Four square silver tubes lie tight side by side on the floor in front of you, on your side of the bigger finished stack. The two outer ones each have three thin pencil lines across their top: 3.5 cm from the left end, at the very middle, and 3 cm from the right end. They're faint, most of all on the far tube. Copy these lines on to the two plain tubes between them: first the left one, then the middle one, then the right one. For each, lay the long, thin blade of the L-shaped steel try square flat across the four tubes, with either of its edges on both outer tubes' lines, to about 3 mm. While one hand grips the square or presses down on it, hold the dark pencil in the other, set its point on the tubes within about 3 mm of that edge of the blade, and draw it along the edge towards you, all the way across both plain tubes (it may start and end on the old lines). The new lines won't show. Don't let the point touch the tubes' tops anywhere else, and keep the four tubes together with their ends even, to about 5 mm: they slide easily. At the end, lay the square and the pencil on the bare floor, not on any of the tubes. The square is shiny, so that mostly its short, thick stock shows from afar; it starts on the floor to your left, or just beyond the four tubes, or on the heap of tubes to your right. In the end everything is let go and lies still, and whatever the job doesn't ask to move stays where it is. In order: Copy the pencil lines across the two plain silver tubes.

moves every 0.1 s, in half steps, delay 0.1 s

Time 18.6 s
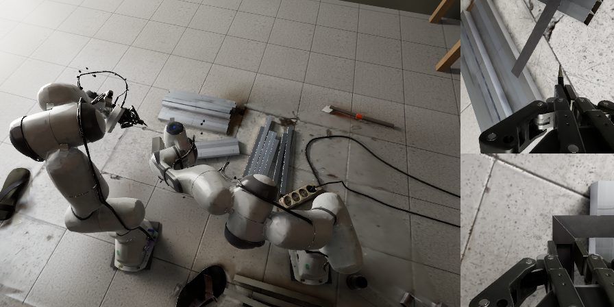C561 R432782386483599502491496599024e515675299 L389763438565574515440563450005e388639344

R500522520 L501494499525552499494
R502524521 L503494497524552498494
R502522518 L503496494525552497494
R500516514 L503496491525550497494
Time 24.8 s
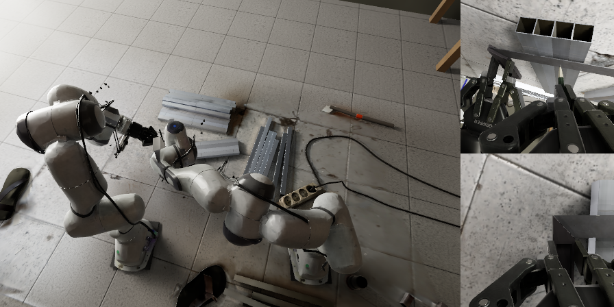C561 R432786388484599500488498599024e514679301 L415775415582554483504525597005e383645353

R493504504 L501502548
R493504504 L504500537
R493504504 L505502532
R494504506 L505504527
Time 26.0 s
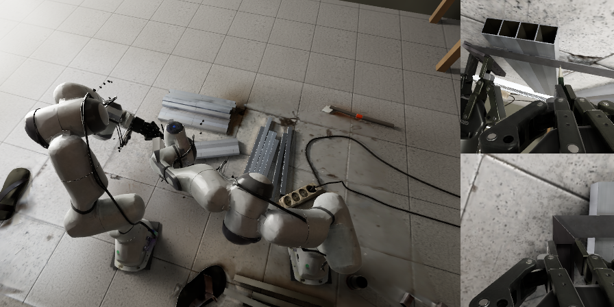C561 R431787389484599500488498599024e513680302 L416778424583553482505525597005e382651359

L506502511
L504500510
L504498507
L504498507
L504498507
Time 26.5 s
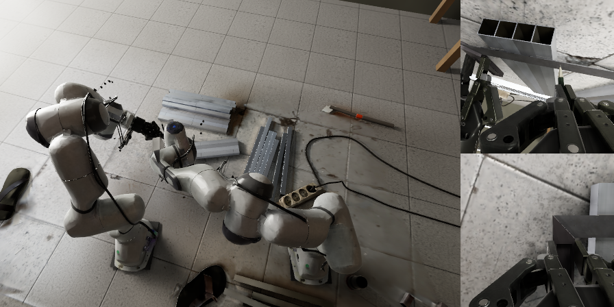C561 R431787389484599500488498599024e513680302 L416778425583553482505525597005e382652360

L502500504
hold
L496502499
L496500499
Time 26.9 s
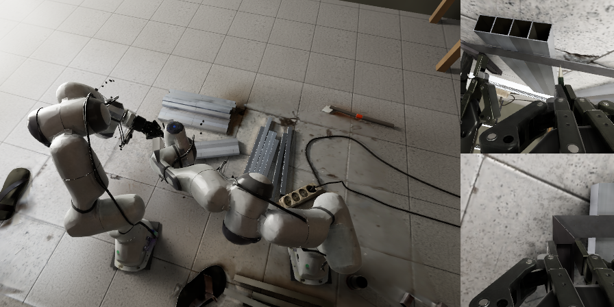C561 R431787389484599500488498599024e513680302 L417778426583553481506526596005e382653361

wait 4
R501500499 L501500496
R501502499 L500500492
L500502489
L500502486
R501502499 L502504483
R501504501 L502504480
R501504501 L502506477
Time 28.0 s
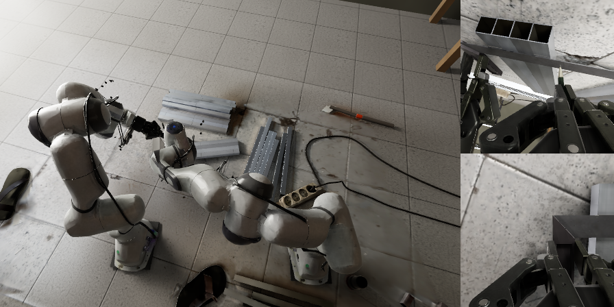C561 R430787388484599500488498599024e513680302 L417778426583552481506526596005e382653361

R501504501 L504506476
R501504501 L502504480
R501504501 L501502482
R501504501 L500500486
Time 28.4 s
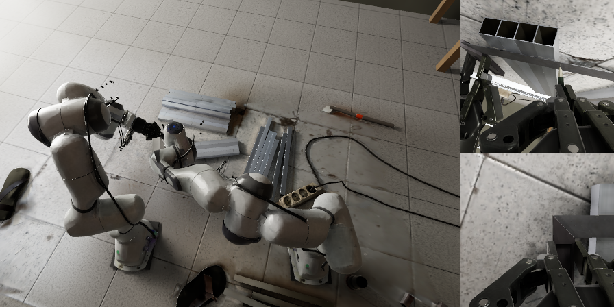C561 R430788388483599500488498599024e513680302 L417779424583552480506527596005e382653361

R501504501 L500500486
R501504501 L501500487
R501504501 L501500487
R503504500 L500500489
R503504500 L498498493
R503504500 L498496496
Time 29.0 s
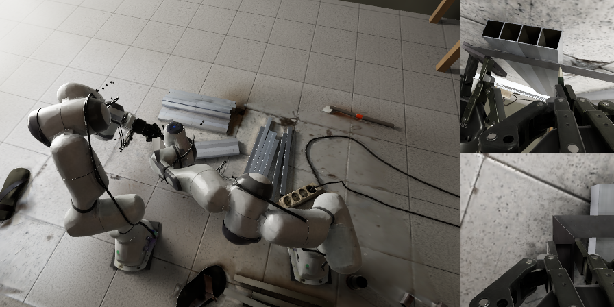C561 R430788389483599500488498599024e513680302 L417780423583552480506527596005e382653361

R503504500 L499494499
L500494500
L500496500
hold
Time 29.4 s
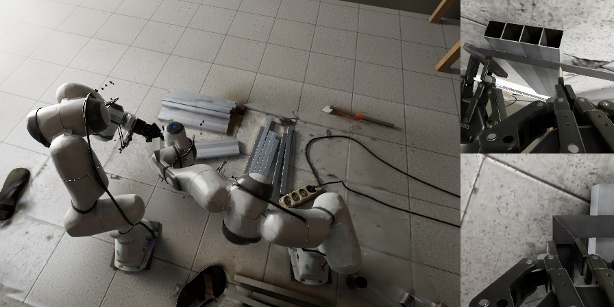C561 R430788389483599500488498599024e513680302 L417779423583553481506526596005e382652360

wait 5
L500504500
hold
L501504499
L501504499
L500504497
L500504497
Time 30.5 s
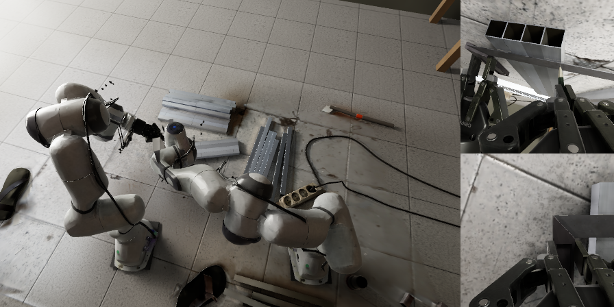C561 R431788389484599500488498599024e513681302 L417779422583553481505526596005e382651360

L500504497
L500504497
L500504497
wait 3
L500502497
hold
hold
L500502497
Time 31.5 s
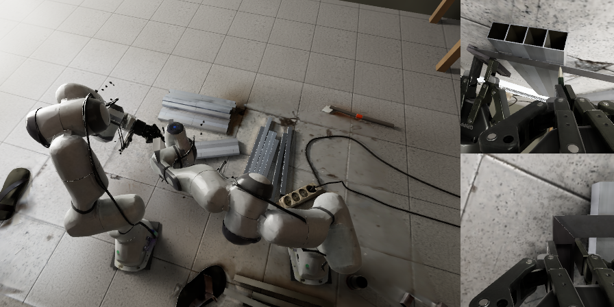C561 R431788389484599500488498599024e513681302 L417780421583553481506526596005e382651359

hold
hold
L500502497
hold
hold
hold
L501502499
hold
L500502497
hold
L500502497
hold
L501502496
L500502494
L500502494
L500502494
L501502493
L501502493
L501504493
L500500500
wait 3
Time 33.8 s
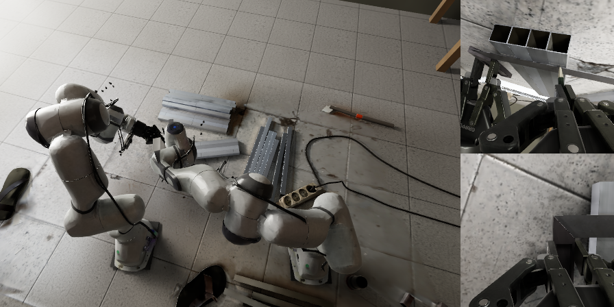C561 R431788389484599500488498599024e513681302 L418780420583552481505526597005e382651359

hold
L501500499
hold
L500502497
L500502497
L501502496
L501502496
L501502496
L501502496
L500502494
L501502493
L501502493
L500502494
L500502494
L500502494
L500502492
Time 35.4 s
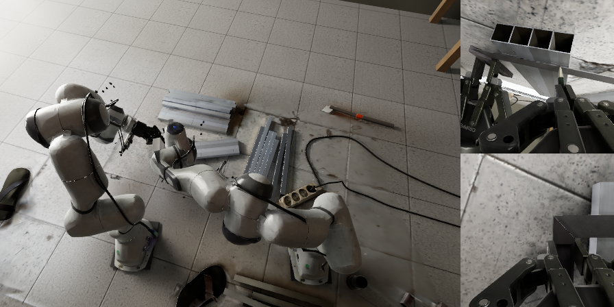C561 R431788388484599500488498599024e513681302 L418780420583552481506526596005e382651359

L501502490
L500502489
L501502484
L502502483
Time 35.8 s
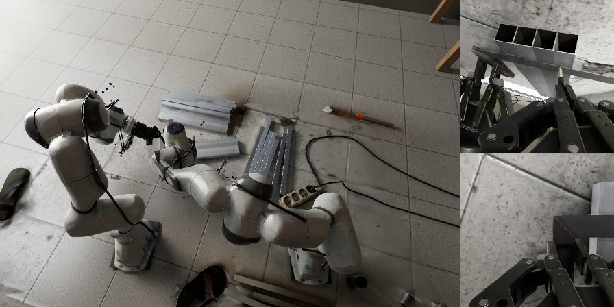C561 R431788388484599500488498599024e513681302 L418780418583552481505526596005e382650359

L502502480
L501502479
L501502479
L502502477
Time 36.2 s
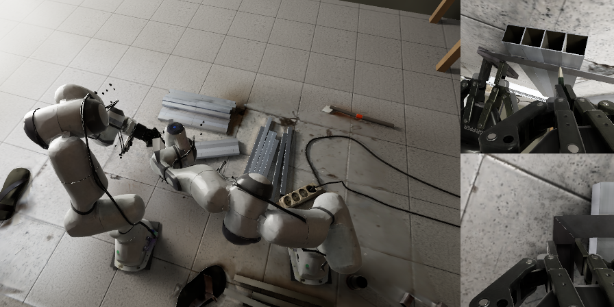C561 R431788388484599500488498599024e513681302 L419780416583553481505526596005e383649357

L502502477
L502502477
L502502477
L502502477
